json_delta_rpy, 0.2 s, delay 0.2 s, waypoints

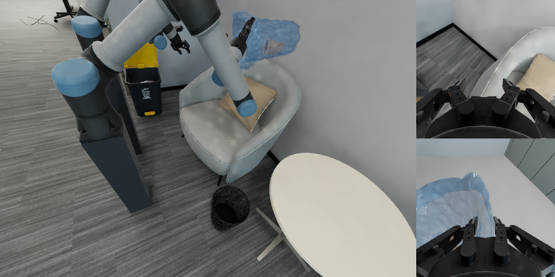R 675 -115 1069, 67 53 52, -23 -52 82, 33. L 552 453 746, 60 8 -80, 57 -75 35, 77. Camera 161 -823 1242, 33 59 -74, 92 -38 11

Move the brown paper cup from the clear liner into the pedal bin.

{"right": {"position": {"x": -0.1, "y": 0.5, "z": 0.2}, "rotation": {"roll": -0.2, "pitch": 0.3, "yaw": -0.2}, "grip": 0.00}, "left": {"position": {"x": 1.5, "y": -150.8, "z": 80.8}, "rotation": {"roll": -15.2, "pitch": -9.7, "yaw": 5.5}}}
